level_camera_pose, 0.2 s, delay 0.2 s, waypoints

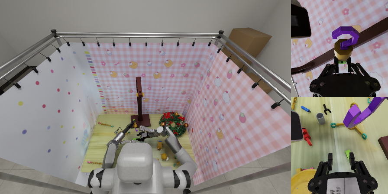R -60 1048 475, -83 56 7, 10 3 99, 35. L -99 898 549, 61 -10 78, -41 81 42, 16. Camera 1173, 1 72 69, 100 -1 0
R485762369417556507510503599035 L475724387561490578459581542016

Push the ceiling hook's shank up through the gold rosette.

R485762369418556507510503599036 L480728390561490578460581542000
